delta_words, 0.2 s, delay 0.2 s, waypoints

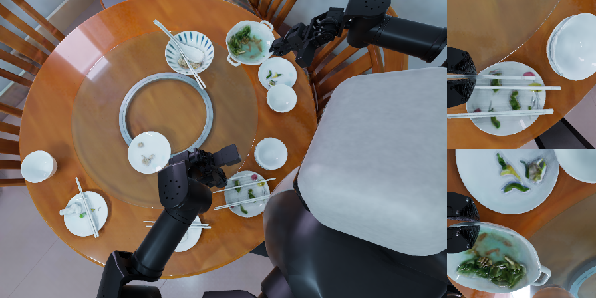R 198 770 553, -54 81 22, -75 -58 31, 5. L 5 770 29, 41 90 -14, 23 -26 -94, 4. Camera 855, 0 98 18, 100 0 0

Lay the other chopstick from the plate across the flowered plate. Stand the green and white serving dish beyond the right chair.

R right 2 down 21 away 83 cw 1 close 5 L right 84 down 14 near 38 tipnear 1 cw 1 tipright 1 close 4
